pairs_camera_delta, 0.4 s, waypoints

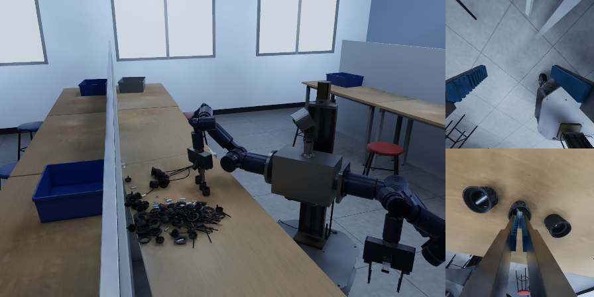R -106 158 1921, 9 91 40, -62 -27 74, 7. L 581 488 1318, -4 97 24, -87 -15 47, 92. Base. Head -58 32. Camera 871, 0 -94 -34

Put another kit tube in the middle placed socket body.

R: position x=+0 y=+10 z=+3 rotation rx=+0.0 ry=-0.1 rz=-0.1 grip=+15 | L: position x=+0 y=+0 z=+0 rotation rx=+0.0 ry=-0.1 rz=+0.0 | base forward=+0 left=+0 turn_left=+0.0 | head pan=+0.1 tilt=-0.1
